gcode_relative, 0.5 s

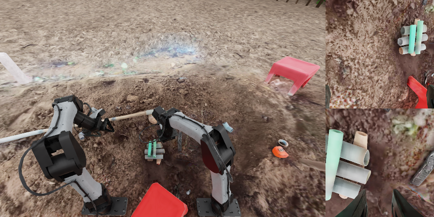R 313 -22 107, 8 2 -100, 36 -93 1, 27. L 298 302 201, 7 -50 -86, -3 -86 50, 96. Camera -90 8 835, 66 -1 -75, 1 -100 2

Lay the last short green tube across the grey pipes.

T1 G91 G1 X8.0 Y-69.9 Z0.1 A-1.3 B-2.9 C12.4 S28.1
T2 G91 G1 X0.0 Y0.0 Z0.0 A0.0 B0.0 C0.0 S96.0
